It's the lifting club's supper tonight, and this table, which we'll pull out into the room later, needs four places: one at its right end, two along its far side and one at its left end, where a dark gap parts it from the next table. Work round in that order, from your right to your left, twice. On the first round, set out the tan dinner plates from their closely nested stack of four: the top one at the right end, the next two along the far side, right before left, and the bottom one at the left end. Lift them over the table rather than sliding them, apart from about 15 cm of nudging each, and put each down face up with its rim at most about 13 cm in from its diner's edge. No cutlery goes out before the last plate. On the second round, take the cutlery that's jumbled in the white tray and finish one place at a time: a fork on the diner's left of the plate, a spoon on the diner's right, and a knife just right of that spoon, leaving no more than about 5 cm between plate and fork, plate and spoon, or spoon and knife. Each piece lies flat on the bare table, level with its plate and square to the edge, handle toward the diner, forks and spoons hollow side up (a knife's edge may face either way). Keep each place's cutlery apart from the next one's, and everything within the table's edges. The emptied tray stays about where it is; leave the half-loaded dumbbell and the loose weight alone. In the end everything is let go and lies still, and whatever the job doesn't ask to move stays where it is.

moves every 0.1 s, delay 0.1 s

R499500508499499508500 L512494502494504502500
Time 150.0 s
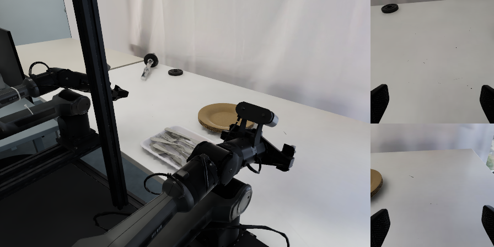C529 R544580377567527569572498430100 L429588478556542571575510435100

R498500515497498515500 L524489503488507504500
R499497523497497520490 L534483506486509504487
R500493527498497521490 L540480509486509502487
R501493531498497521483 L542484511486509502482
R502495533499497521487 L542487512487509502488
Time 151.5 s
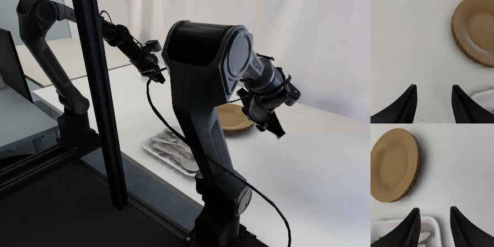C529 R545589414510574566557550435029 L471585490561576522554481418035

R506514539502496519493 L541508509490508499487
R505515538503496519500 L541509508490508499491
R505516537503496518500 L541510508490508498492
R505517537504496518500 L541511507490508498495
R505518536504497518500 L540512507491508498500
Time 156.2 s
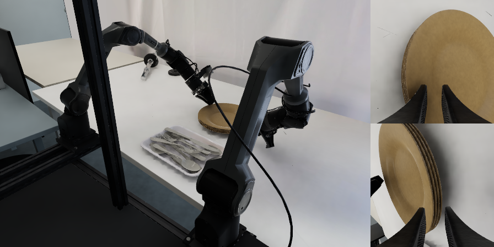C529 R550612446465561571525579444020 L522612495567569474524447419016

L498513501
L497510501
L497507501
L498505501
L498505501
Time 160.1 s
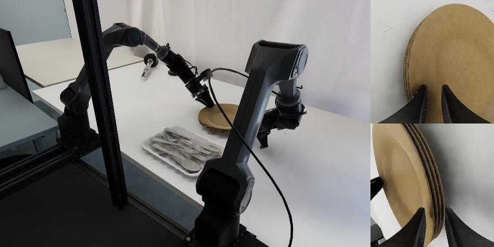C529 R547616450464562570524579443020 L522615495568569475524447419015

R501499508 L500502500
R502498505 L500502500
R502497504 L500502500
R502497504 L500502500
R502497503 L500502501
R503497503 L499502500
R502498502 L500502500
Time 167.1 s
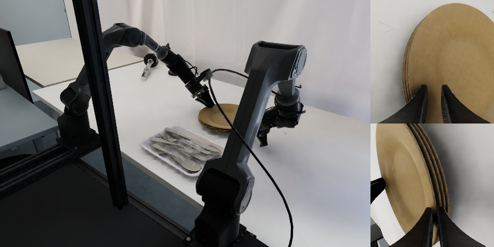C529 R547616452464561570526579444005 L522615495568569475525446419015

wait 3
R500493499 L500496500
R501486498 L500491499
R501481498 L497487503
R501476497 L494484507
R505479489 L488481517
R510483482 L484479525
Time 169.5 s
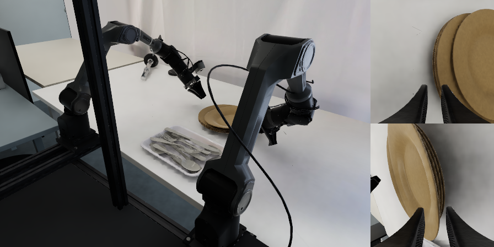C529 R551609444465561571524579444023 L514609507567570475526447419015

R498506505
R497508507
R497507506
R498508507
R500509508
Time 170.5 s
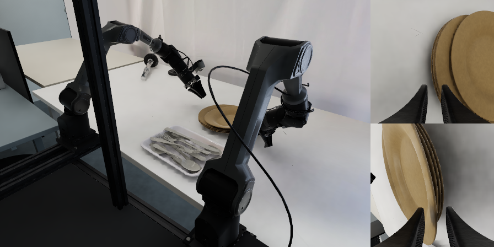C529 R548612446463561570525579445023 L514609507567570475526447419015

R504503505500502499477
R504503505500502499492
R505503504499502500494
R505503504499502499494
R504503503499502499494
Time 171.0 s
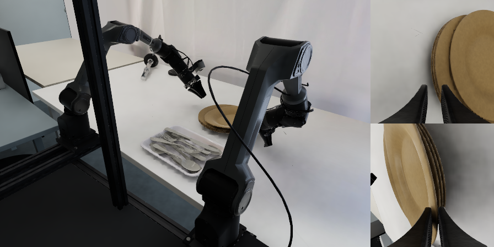C529 R548612447463560571525580445007 L514609507567570475526447419015

R503504501
R503504500
R502503499
R502503499
R502503499
R502503499
R502503499
R502502499
R501478500
R500454502
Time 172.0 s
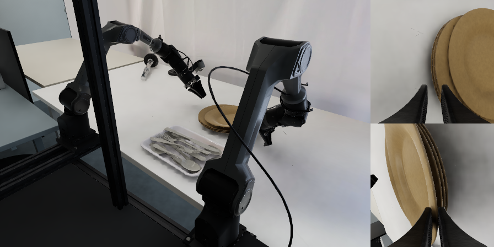C529 R549611448463560571525580445006 L514609507567570475526447419015

R504438490502504501495
R506428478506506502495
R506437467507508503500
R503451459506508504500
R499464458506507504500
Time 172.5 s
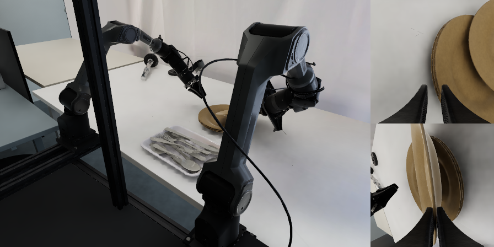C529 R556593441475561575518579442004 L514609507567570475526447419015

R496469460506505503500
R495474461506505502498
R495477461505505502498
R495481461505506501498
R495484461504506501498
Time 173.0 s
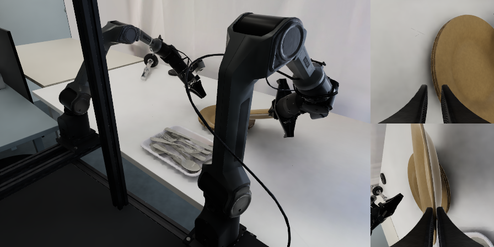C529 R561588423489560579506580440003 L514609507567570475526447419015

R494487462504506500498
R494489462504506500498
R493490463504506500498
R493491463504506500498
R492492464503507499498
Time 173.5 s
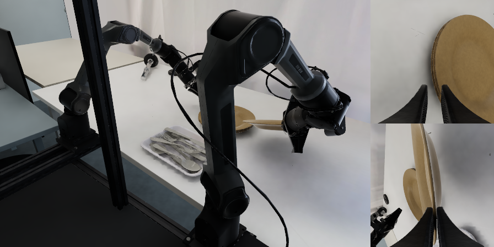C529 R565588405504562579494579439003 L514609507567570475526447419015

R491493465503507499498
R491495466503508499498
R492496466503508499498
R491496467503508499498
R491496468503508499498
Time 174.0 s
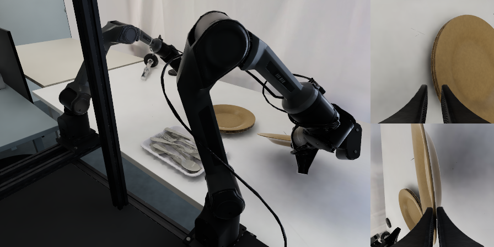C529 R567590387521564574480577439003 L514609507567570475526447419015

R490497468503509499498
R490497469503509499498
R490497470503510499498
R490497471503510499498
R489497471503510499498
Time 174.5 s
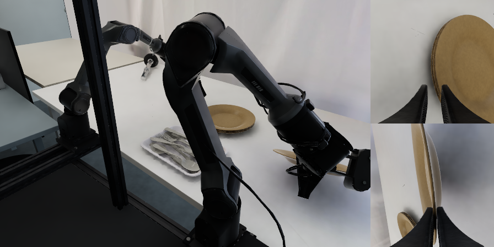C529 R568593368538566565465575444003 L514609507567570475526447419015

R489497471503510499498
R489499473503510498498
R489500475503509498498
R489511487503504498498
R489521499503499498498
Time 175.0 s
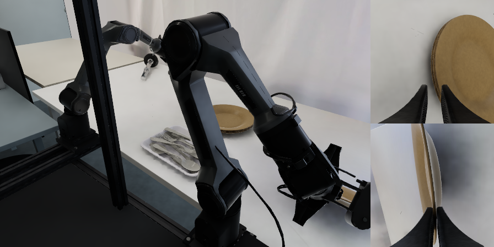C529 R566597351551568552452573452003 L514609507567570475526447419015

R488529505503495499498
R488531503501496499498
R488524503499496500497
R488524502498496502497
R489523502498497502496
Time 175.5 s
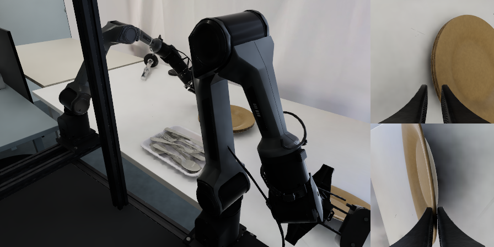C529 R564606349553566554453575454005 L514609507567570475526447419015

R488524501497497503496
R489518502497498503496
R490516502497498503495
R490515502498498503495
R491515501498498503495
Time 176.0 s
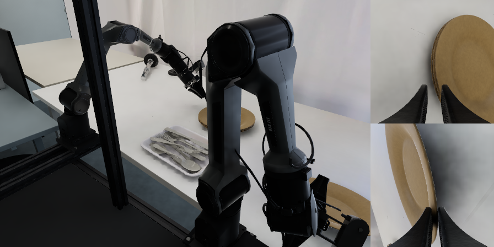C529 R563612348551567554452574453006 L514609507567570475526447419015

R491515501497498502495
R491515501497498502494
R491513501497498502494
R492510501497498502514
R493509502497498502506
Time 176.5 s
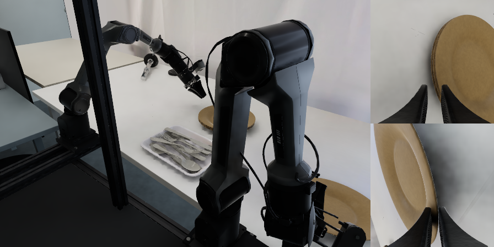C529 R562616347550569553451573452009 L514609507567570475526447419015

R495505504499498501514
R499497511503497498510
R501494512504498496506
R501493511504498496500
R501492511505498496500
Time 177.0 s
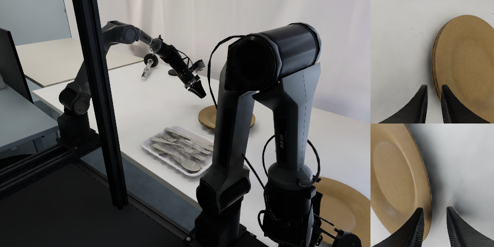C529 R560621344546575548447567447024 L514609507567570475526447419015

R501492511505498496500
R501491512505498496500
R501491512505498496500
R502491510504498497500
R502493507503499497500
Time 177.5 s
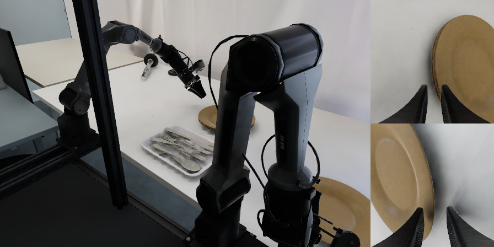C529 R560621346547573550449568448024 L514609507567570475526447419015

R502496504
R501498502
hold
hold
hold
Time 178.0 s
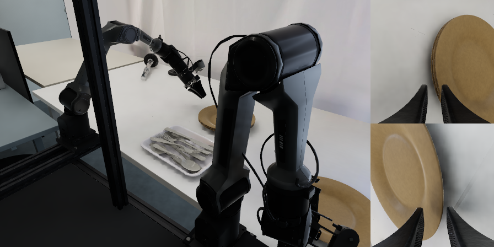C529 R560619347548571552451570449024 L514609507567570475526447419015

R493499492
R485498484
R479487487500495501500
R476477493501489501500
R484474509502484501500
R491476524503480502500
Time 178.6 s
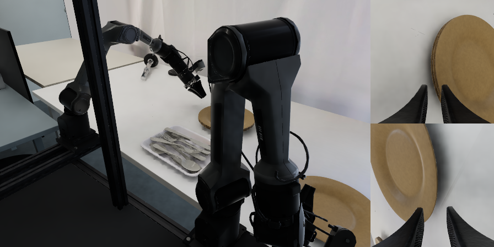C529 R554614344546570555454571447024 L514609507567570475526447419015

R499483533504479502500
R503487536503479502500
R506492536502481501500
R509494536502483501500
R510495536502484501500
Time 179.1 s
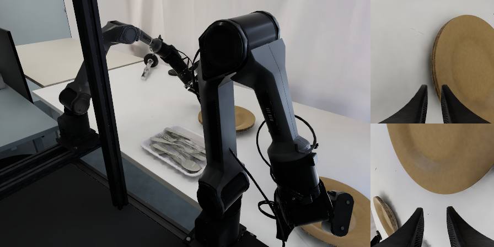C529 R553608360524568570471574439024 L514609507567570475526447419015

R511497536502485501500
R511499537501486501500
R511501537501487501500
R511502536500489501500
R511502537500489501500
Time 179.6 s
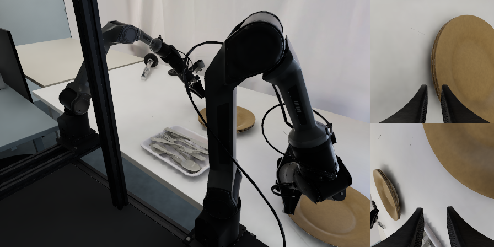C529 R554606377505565576485576437024 L514609507567570475526447419015

R510503537499490500500
R510503538499490500500
R509504539499491500500
R508504539500491499500
R507504539500491499496
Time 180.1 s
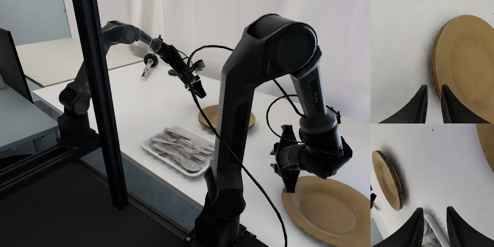C529 R555607393490563577497577436024 L514609507567570475526447419015

R507504540500491499500
R506505540499492499500
R505506541499493499500
R504506541500493498500
R503506541500493498500
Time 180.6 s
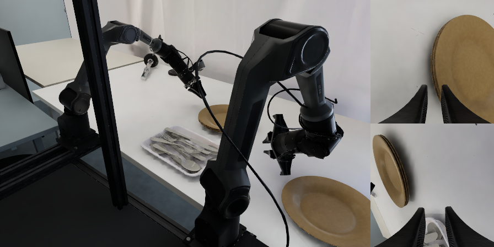C529 R554608410478562575507578437021 L514609507567570475526447419015

R502507541500494498500 L506503492
R502507541500494498500 L513507483
R501507542500494498500 L518510475
R501507542501494497500 L520513470
R503506528500497498500 L514509478
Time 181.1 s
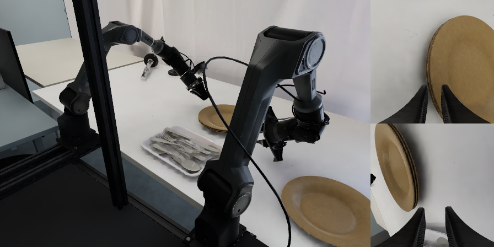C529 R552610427469561573516579440021 L517610503567570476526448419015

R503506525500498498500 L509509484
R503506525500498498500 L505511490
R502506527500498498500 L504512491
R503504519 L503511492
R503504516500500498500 L501511493
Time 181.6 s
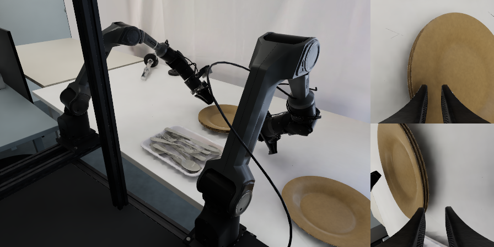C529 R550612437465561571521579443021 L521612498568570476525448419015

R505504515500500498500 L500511494
R505504515 L499511495
R505504514500500498500 L499511495
R505504512 L499510495
R505504512499500498500 L499510495
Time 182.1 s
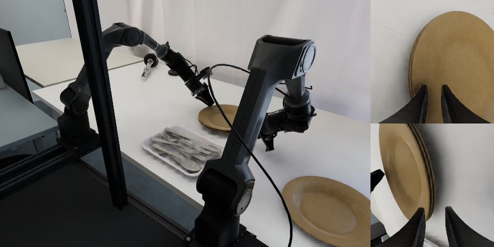C529 R549612442464560571523580444021 L522614497568570477525448419015

R505503512 L499510495
R505503512500500498500 L499510495
R505504508 L499509495
R506504505 L499508495
R506503504 L499507495
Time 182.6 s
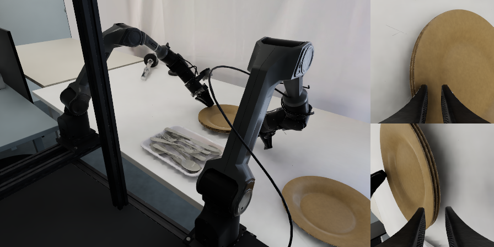C529 R548613445463560571524580445021 L522615497568570477526448419015

R506502504 L500507495
R506502504 L500506495
R505502502 L500504497
R503501501 L499503499
L499502499
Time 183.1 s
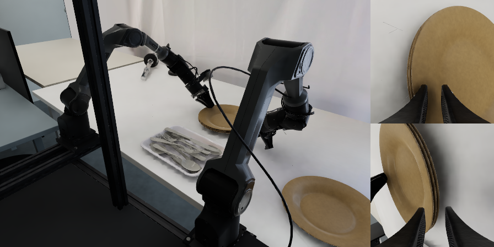C529 R549613446464561571525579444021 L522616496567570476525448419015

L499502499
L499502500
L499502500
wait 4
R498503506
R496505510
R496506512
R497504509
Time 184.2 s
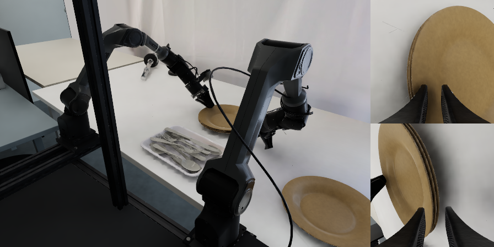C529 R549615448464561570525579444021 L522616496567570476525447419015

R497503508
R499503507
R498503508
R498503507
R498502507
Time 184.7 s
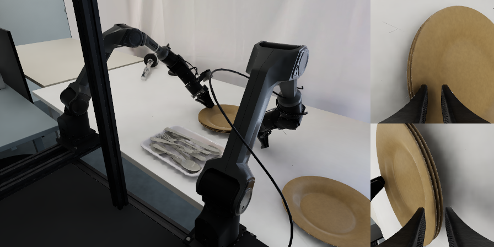C529 R547616451464561570525579444021 L522616496567570476525447419015

R498502507
R499501505
R500501503
hold
hold
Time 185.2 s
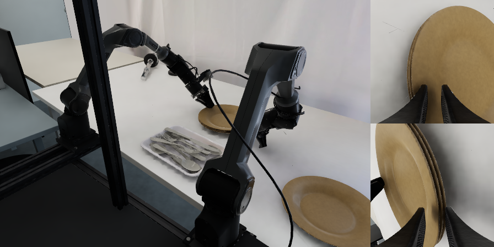C529 R547617453464561570526579444021 L522616496567570476525447419015

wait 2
R501500500500501500479
R500499500500500500479
R499499500500500500492
R499499500500501501493
R499499500500500501493
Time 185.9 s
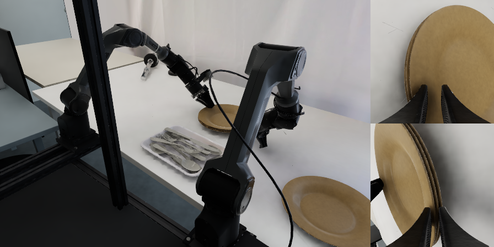C529 R547617453465562570526579444008 L522616496568570476525447419015

hold
hold
hold
hold
R499499500500500501514
R499499500500500501506
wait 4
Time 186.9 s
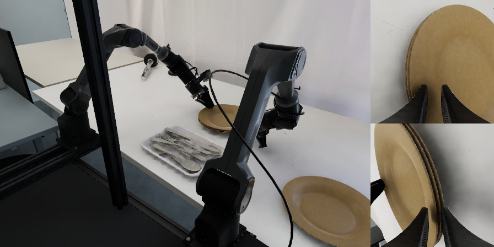C529 R547617453464561570524579443014 L522616496567570476525447419015

hold
R503500496500500499506
R505500491500500499506
R509494483
R511488475
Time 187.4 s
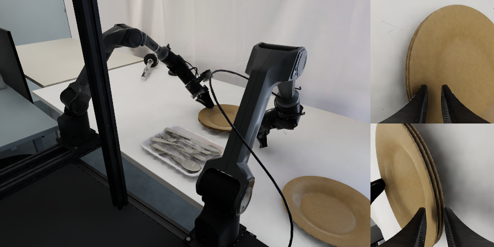C529 R548617452465561571525579444019 L522616496567570476525447419015

R508490479
R503496486
R499501492
R498503494
R498503494
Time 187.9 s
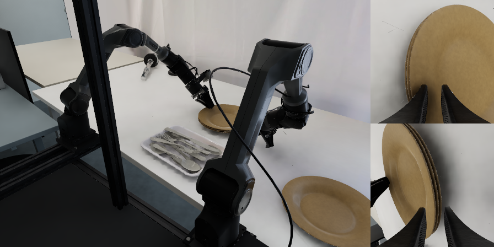C529 R551613448465561572526580445019 L522616496567570476525447419015

R498503495
R499502496
R500501497
hold
hold
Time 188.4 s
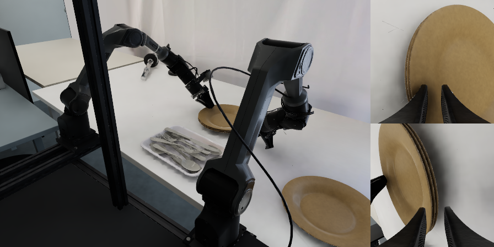C529 R550614447465561571525579444019 L522616496567570476525447419015

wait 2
R497503505
R495505510
R494506512
R497506511
R499506511
R501505512
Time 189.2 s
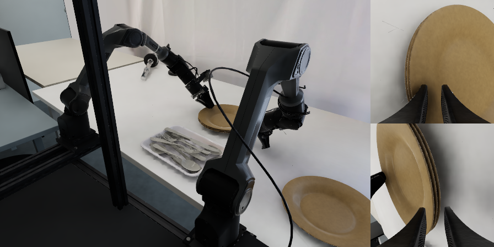C529 R547615448463561570525579444019 L522616496567570476525447419015

R502506513
R502505511
R502505511
R502505511
R502504510
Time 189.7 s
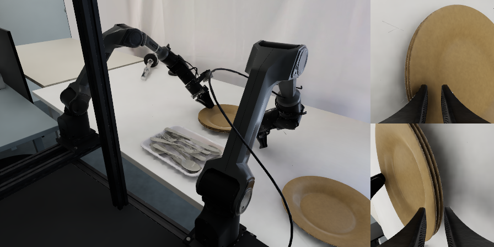C529 R546616451463561570525579444019 L522616496567570476525447419015

R503503508
R504503506
R504503506
R504503506
R504502506
R503502504500501499481
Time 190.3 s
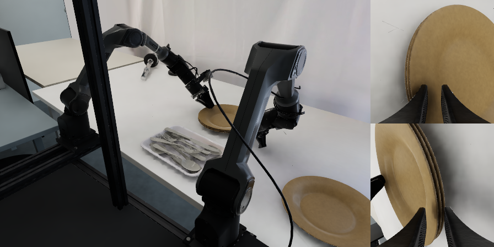C529 R546617452464561570525579444019 L522616496567570476525447419014

R502501502500501499481
R501501501500500500494
hold
hold
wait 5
R500493500 L500495499
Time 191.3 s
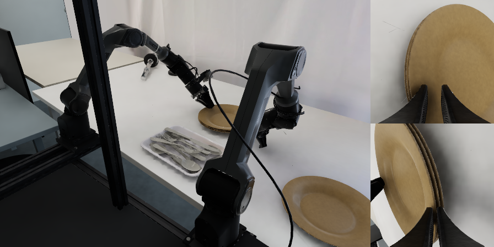C529 R547617453464562570526579444004 L522616496567570476525447419014

R501486499 L500491499
R501481498 L497487503
R501476498 L495483507
R505478491 L490482515
R509482484 L486481523
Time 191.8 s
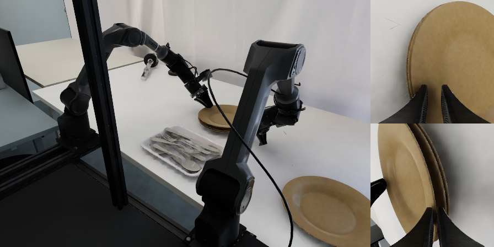C529 R547614452464563569524578442004 L520616497565571475526448419014

R508487485 L491481520
R505491482 L493480519501501497500
R501493482502497500497 L496478516501501496500
R501494481502497499497 L496478516501501496500
R500494486502497499498 L499480512501501496500
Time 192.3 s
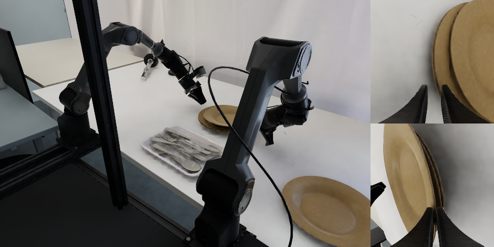C529 R551612448466562570523578442004 L513615504564572475528448419014

R498495490502497499497 L503482507501501496500
R497495493502497499498 L506483503501501496500
R496495494501497500520 L507484502501501496500
R496495495501498500520 L507484502501501496500
R496495495501498500513 L507484502501501496500
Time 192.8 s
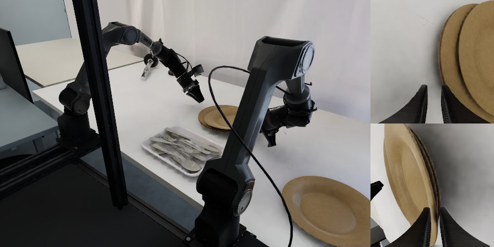C529 R552611446466562571523579443015 L512614506564572475528448419014

R496498495 L506486502501500497500
R497500496 L504490501
R498501498 L503492501
L502495500
R498504503 L502497500
